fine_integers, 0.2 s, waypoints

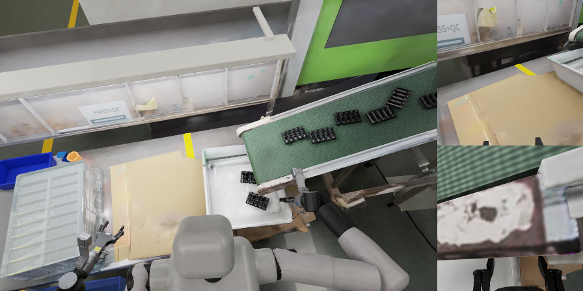R 313 -384 155, 36 4 -93, -7 -99 -7, 64. L 247 430 207, 87 -33 -37, -37 -93 -4, 70. Camera -98 -19 1334, 54 -4 -84, -9 -100 -1
31261,-38441,15523,-30297,1270,-5617,6374,24670,42996,20682,24031,-4941,16496,6980

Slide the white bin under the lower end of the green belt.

30063,-39257,17609,-30242,1323,-5597,7040,24621,43004,20598,24025,-4936,16518,7040
